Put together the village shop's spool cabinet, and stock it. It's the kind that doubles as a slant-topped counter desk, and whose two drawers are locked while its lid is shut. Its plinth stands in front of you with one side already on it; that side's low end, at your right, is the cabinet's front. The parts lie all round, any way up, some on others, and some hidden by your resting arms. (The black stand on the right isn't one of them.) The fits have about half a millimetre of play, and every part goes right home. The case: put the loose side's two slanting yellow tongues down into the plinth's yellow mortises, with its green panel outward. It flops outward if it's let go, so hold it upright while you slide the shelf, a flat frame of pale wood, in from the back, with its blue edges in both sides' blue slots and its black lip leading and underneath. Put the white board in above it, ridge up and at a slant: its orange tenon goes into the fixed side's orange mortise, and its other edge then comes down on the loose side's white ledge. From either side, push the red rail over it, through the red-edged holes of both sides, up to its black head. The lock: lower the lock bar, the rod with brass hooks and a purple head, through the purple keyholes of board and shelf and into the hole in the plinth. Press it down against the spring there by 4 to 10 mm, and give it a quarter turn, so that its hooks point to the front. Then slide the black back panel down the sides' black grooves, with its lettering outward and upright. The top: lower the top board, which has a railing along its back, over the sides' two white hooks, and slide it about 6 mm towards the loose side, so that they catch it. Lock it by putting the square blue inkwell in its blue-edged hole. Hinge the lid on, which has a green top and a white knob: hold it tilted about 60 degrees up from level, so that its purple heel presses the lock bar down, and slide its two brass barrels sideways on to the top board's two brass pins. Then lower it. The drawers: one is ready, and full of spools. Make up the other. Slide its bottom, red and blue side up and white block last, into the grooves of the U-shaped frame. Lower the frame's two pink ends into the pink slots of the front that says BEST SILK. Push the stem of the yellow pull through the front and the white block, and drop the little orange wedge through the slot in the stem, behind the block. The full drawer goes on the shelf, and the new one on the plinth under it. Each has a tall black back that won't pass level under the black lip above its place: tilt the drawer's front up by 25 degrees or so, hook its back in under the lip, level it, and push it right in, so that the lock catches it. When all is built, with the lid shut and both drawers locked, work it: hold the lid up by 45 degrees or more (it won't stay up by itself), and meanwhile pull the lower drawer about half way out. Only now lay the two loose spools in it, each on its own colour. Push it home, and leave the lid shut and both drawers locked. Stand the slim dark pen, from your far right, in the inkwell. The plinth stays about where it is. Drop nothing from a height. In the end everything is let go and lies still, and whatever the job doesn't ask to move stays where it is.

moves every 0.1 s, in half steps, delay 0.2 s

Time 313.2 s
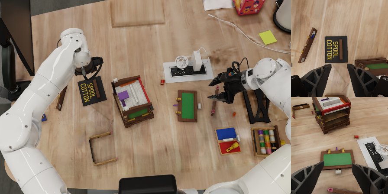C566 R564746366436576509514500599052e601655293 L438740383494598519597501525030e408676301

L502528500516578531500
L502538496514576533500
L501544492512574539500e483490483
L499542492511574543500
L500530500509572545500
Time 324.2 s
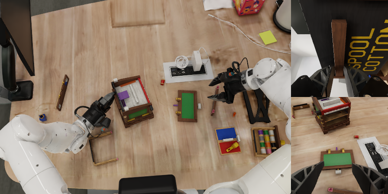C566 R564746366436576509514500599052e601655293 L464756371563501578499600500014e408682301

L500514498
L502508498
hold
hold
hold
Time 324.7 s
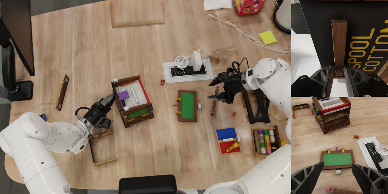C566 R564746366436576509514500599052e601655293 L464759371563501578499600499014e411683303

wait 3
L500502500500500500514
L500502500500500500509
L500500500500500500506
L500494502
L489494487
L478494471
L466496464
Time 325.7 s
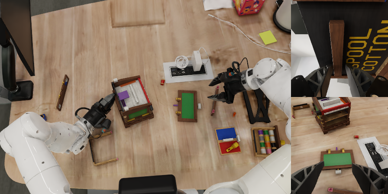C566 R564746366436576509514500599052e601655293 L464760371563502578498600499022e411683303

L464494464
L477494481e471500476
L490494497e479502483
L494494504
L498496502
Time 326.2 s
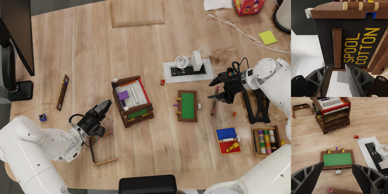C566 R564746366436576509514500599052e601655293 L459760363564502577498600499022e406682300

L500496502
L500496502
L500496502
L500496502
L500496502
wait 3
